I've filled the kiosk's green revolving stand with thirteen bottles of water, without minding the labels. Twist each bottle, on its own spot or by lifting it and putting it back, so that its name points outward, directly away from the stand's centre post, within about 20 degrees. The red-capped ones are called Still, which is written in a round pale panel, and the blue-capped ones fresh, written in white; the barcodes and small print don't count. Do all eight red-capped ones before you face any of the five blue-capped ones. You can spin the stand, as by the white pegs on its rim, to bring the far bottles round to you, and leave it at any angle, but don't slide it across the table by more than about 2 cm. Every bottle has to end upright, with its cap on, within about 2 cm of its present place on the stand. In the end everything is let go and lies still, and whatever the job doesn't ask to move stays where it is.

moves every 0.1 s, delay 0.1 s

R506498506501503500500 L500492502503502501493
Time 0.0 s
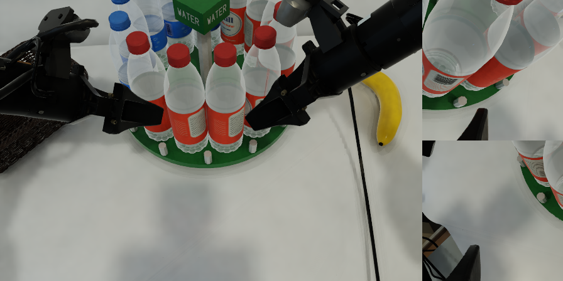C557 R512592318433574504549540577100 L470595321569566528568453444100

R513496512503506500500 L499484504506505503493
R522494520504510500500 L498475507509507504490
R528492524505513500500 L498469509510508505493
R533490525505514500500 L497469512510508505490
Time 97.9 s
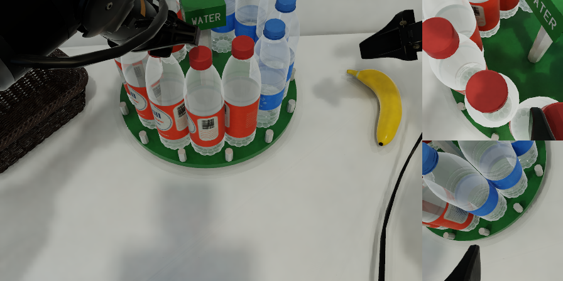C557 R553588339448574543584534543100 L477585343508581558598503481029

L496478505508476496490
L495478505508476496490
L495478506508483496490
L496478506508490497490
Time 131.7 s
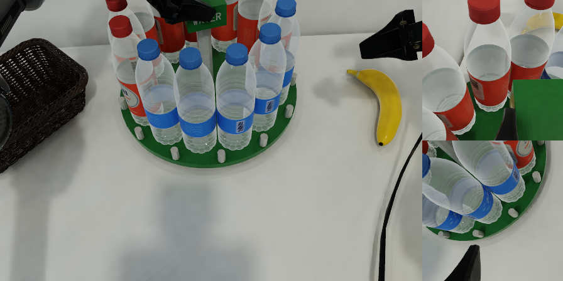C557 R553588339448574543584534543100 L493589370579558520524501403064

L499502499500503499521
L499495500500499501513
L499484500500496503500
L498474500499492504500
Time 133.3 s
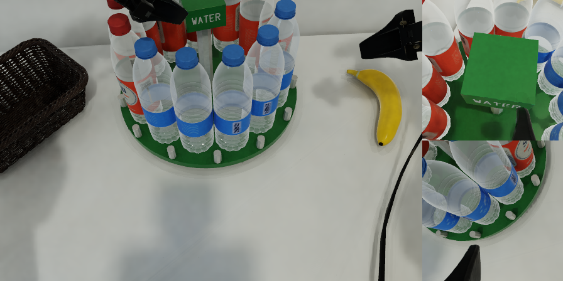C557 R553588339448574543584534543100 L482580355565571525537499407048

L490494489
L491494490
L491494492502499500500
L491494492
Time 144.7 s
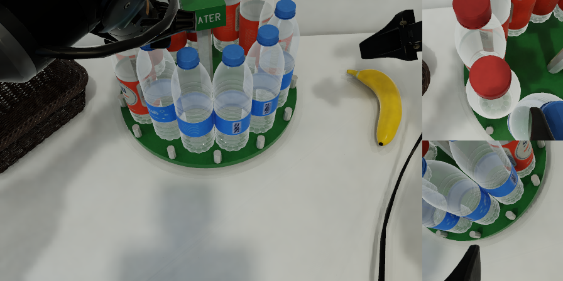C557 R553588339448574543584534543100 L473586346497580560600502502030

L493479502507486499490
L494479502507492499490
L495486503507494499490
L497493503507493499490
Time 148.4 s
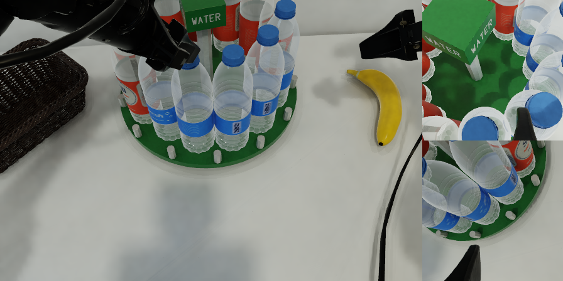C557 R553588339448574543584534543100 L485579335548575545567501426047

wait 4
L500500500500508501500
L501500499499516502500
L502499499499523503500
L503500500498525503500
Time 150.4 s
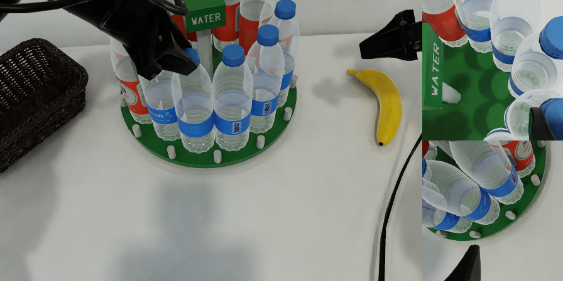C557 R553588339448574543584534543100 L487588337559580513518502402030

L506489504500496498490
L510476506501492495490
L508473508502484495490
L508470507504479495490
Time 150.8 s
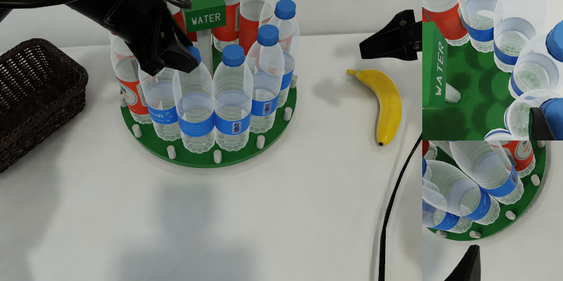C557 R553588339448574543584534543100 L488588338558580513524498403030

L507471508506476495490
L506471509508474495490
L505472510509474494490
L503473510509474494490
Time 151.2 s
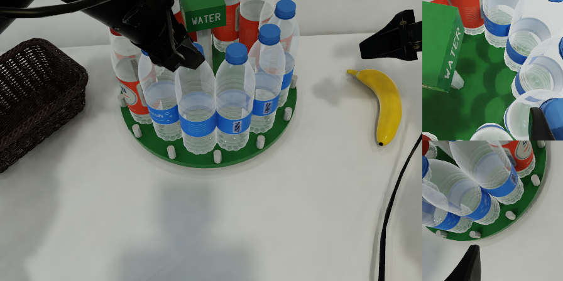C557 R553588339448574543584534543100 L489587338552582525547498412030

L502472510510474494490
L501471510510474494490
L501471510511475493490
L501470510511475493490
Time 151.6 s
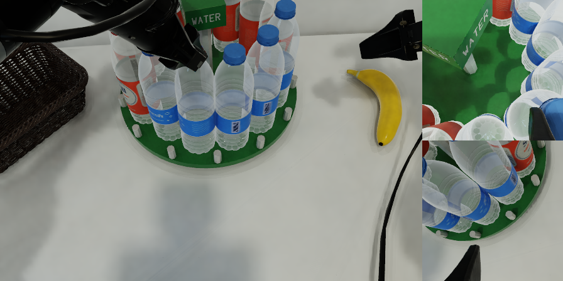C557 R553588339448574543584534543100 L489587339541583538569499428030

L501470509511476493490
L501469509511476493490
L500469508511477493490
L500470507511477494490
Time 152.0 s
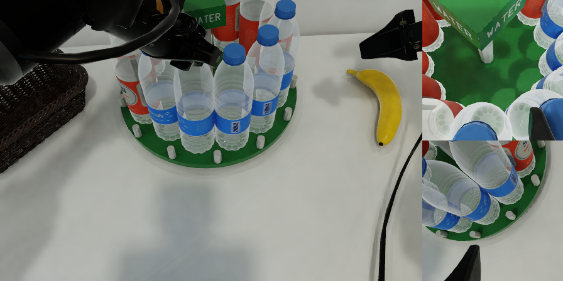C557 R553588339448574543584534543100 L488587340529582549586501449030

L499471507511477495490
L499471507510477495490
L498473508510477496490
L497474508509478496490
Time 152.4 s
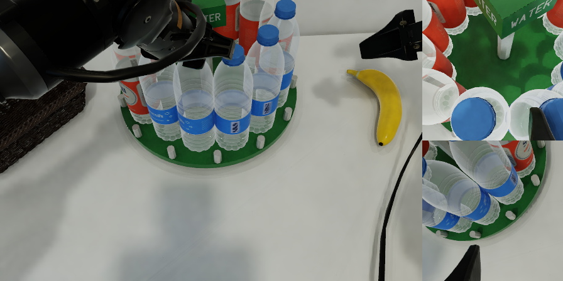C557 R553588339448574543584534543100 L488586339514581556596501473030

L495475508509477497490
L494476507509477498490
L494476507509484498490
L494476507509492498490
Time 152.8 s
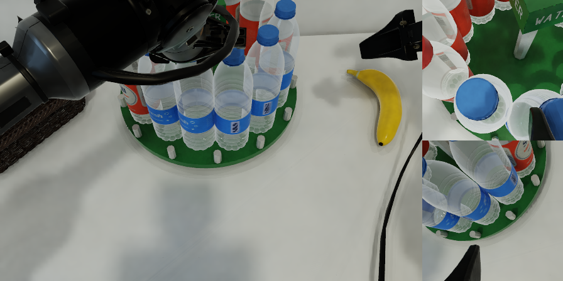C557 R553588339448574543584534543100 L488586339500581559600502498030

L495483507509495498490
L496491507508494499490
L497490507508495499490
L496493505507497500519
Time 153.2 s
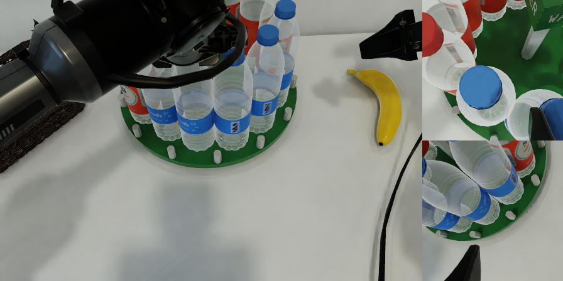C557 R553588339448574543584534543100 L487588339497580559600501504030

L495495503505498500519
L496499502503499500512
L497502500
L498502500
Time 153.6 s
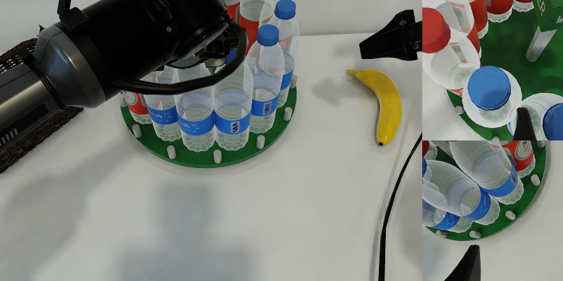C557 R553588339448574543584534543100 L486589339495580560600502506047

L502499498502505499500
L505496497503510499500
L507494496503514499500
L506494497503518499500
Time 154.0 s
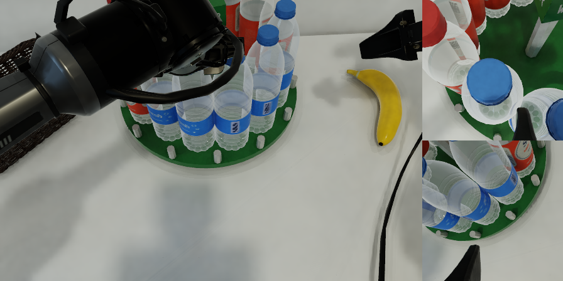C557 R553588339448574543584534543100 L486590338499580560600502499047

L504495499503520499500
L502495501503522499500
L502494502503523499500
L503494501503523499500
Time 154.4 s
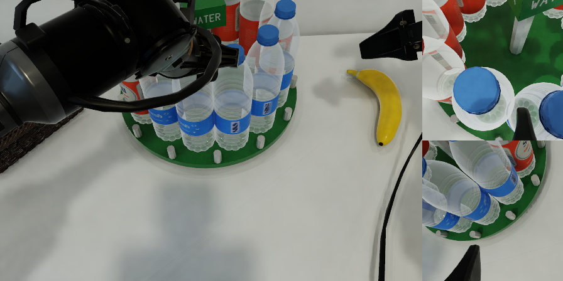C557 R553588339448574543584534543100 L487590337512580558597501477047

L503494501503523499500
L502495501503516499500
L502494501503509499500
L502494501503503499500
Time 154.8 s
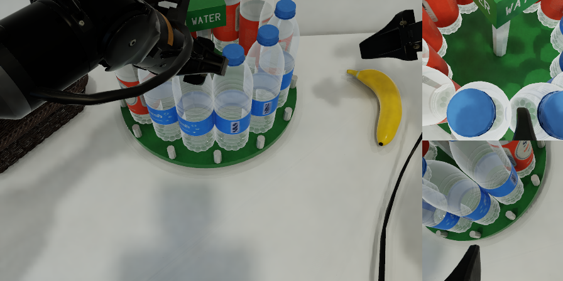C557 R553588339448574543584534543100 L487590337523581554591501459047

L501494501503501499500
L500494502503501499500
L500494502503501499500
L500495502503501499500
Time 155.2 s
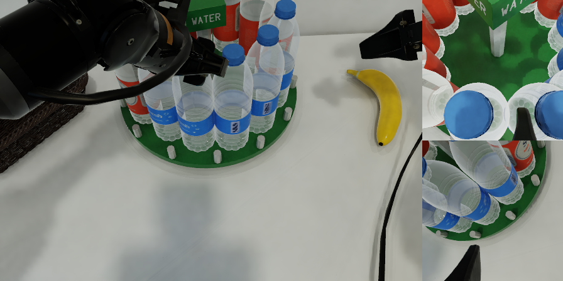C557 R553588339448574543584534543100 L487589337524580555591501459047

L500497501
hold
hold
hold
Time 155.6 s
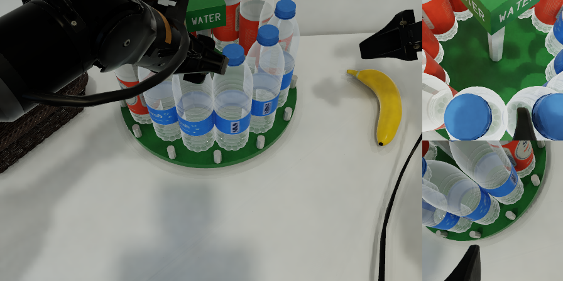C557 R553588339448574543584534543100 L488588337525579556591500458047

L499500500500506501500
L500500500500513501500
L501500499500518500500
L504500497499520499500
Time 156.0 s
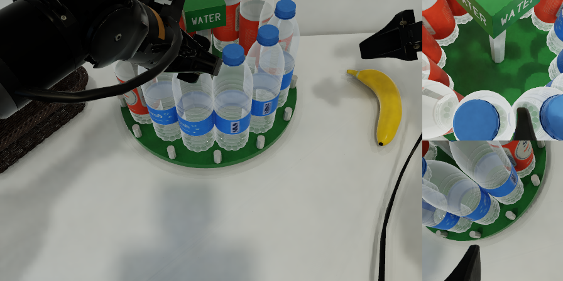C557 R553588339448574543584534543100 L486588338529579554586503449047

L504500497499518499500
L504500497499517499500
L505499500500512499500
L506499502500507499500
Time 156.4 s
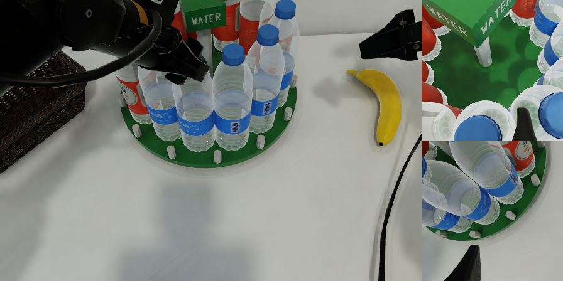C557 R553588339448574543584534543100 L487588337539579547574503433047

L506500502499503498472
L505500502499501498472
L505501502498501498485
L504501502498500499490
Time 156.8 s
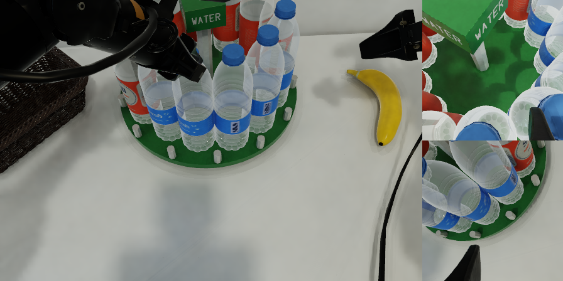C557 R553588339448574543584534543100 L487588338540579546573503431030

L504501502498500499490
L504501501498500499490
L507486506502496496490
L510471510505493494490
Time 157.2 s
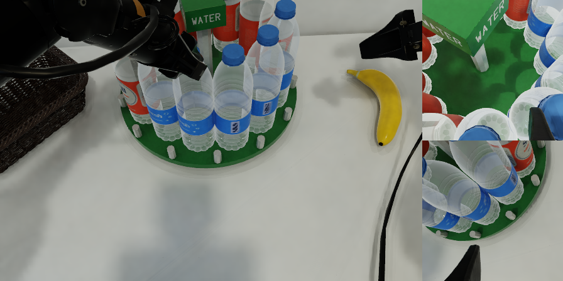C557 R553588339448574543584534543100 L487588338540579546573503432030

L508468510505485494490
L507466508506481495490
L505468507507477494490
L503470507507476494490
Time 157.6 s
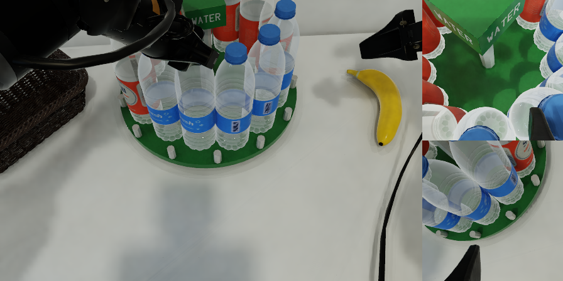C557 R553588339448574543584534543100 L488586340530581550584502446030

L501473506507476494490
L500475505508476494490
L498476504508476495490
L497476504508475496490
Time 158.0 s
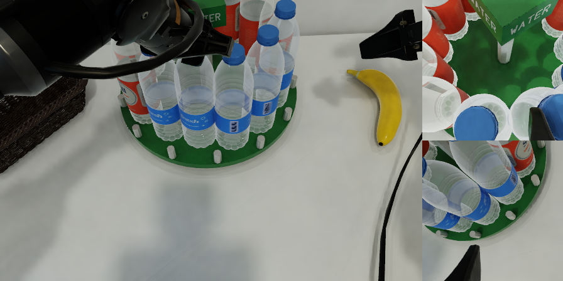C557 R553588339448574543584534543100 L488586340515581557596502471030

L496477504507475496490
L494477504507475497490
L494478504507483497490
L494478504508491497490
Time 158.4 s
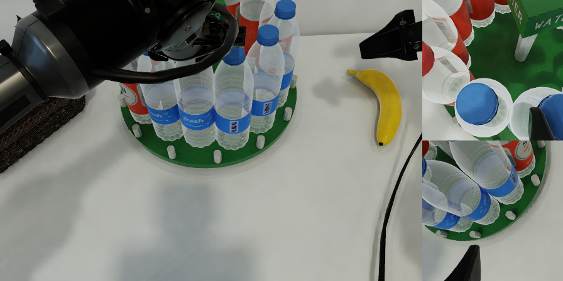C557 R553588339448574543584534543100 L487586340500581559600503496030

L495485504508493498490
L496493504507492498490
L495502500504492499518
L495509497501494499518
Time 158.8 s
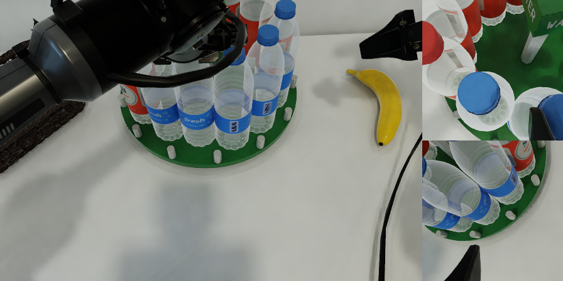C557 R553588339448574543584534543100 L487588340497580560600501504035

L495490497503501500512
L496476497503508501500
L501470497504511501500
L507472496503512500500
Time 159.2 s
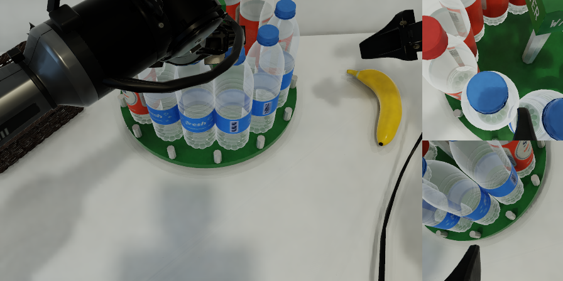C557 R553588339448574543584534543100 L487584339500579562600501499047

L514481495503509500500
L520488493502508500500
L523493493503506500500
L524498493502505501500
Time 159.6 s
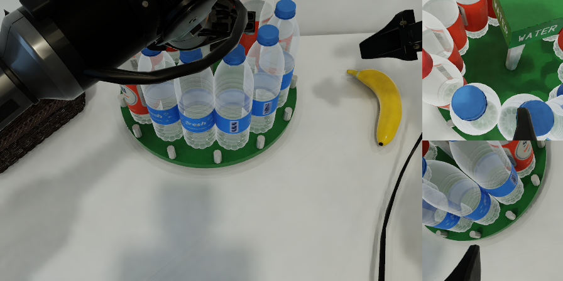C557 R553588339448574543584534543100 L492579338507577564599499490047

L517501495501504501500
L513500497502503501500
L511499498502502501500
L512498498502502501500
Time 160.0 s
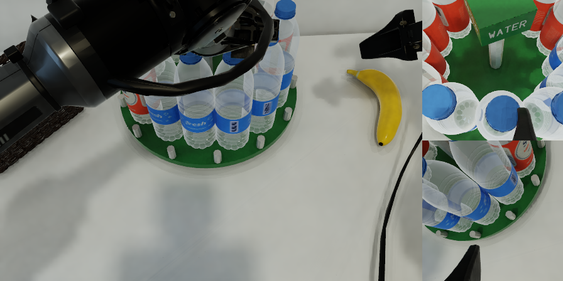C557 R553588339448574543584534543100 L498580336510577563599500485047

L509497499503501501500
L507498499503501501500
L507498499503500501500
L507498499503500501500
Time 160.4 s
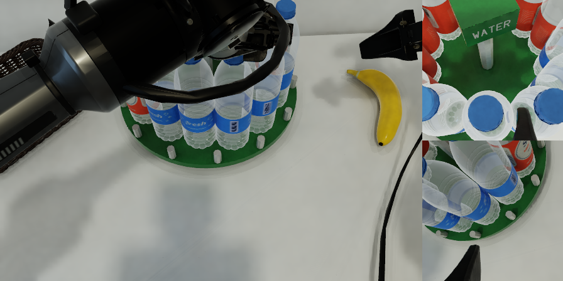C557 R553588339448574543584534543100 L501580335511576564599500483047

L506497500503500501500
L505497500503499501500
L502497501503499501500
L500498501
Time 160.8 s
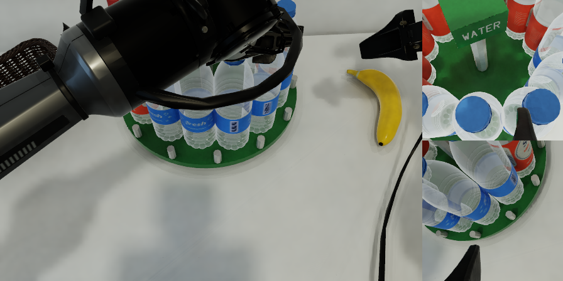C557 R553588339448574543584534543100 L504579335511575565599500483047

L499498501
L499498501
L499499501
L498499500
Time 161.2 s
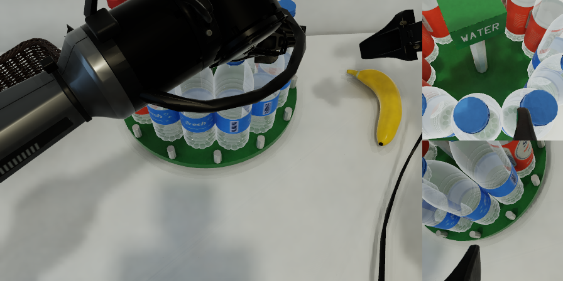C557 R553588339448574543584534543100 L504579335511575566599500483047

hold
hold
hold
hold
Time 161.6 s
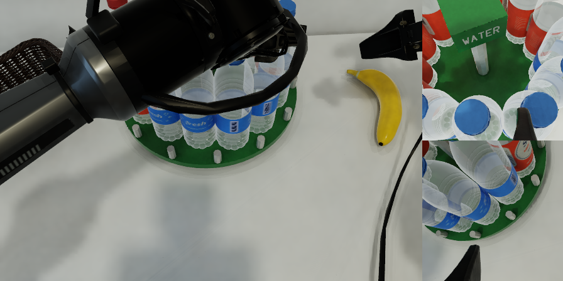C557 R553588339448574543584534543100 L504579335511574566599501484047

L499511506498496501500
L499521512497493501500
L499526513497491501500
L499524511497491500500
L498515507499493500500
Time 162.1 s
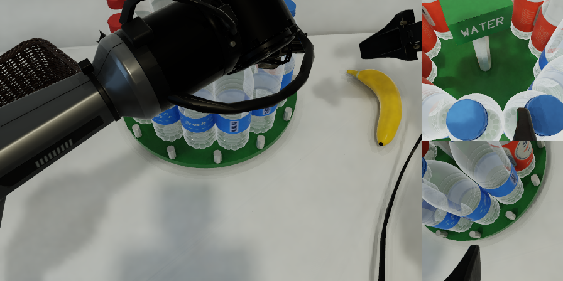C557 R553588339448574543584534543100 L504586338505576565600501491047

L497510504499495500500
L497506502499497500472
L497504501499498500472
L498504501499499501485
